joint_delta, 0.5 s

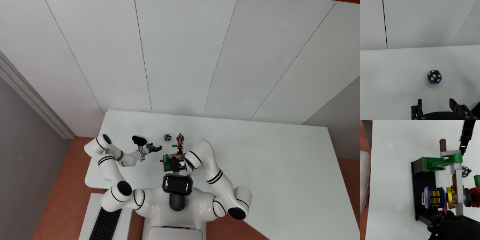R joints 145 102 -36 110 31 -16 280, 312 -31 147, 41 8 -91, 90 12 42, 9. L joints -62 -72 18 -98 -145 -39 -160, 408 177 96, 61 -34 -71, -31 -93 18, 61. Camera -161 6 1423, 51 2 -86, 8 -100 3

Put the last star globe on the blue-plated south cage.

R500500500500500500500491 L397378526595325481577501
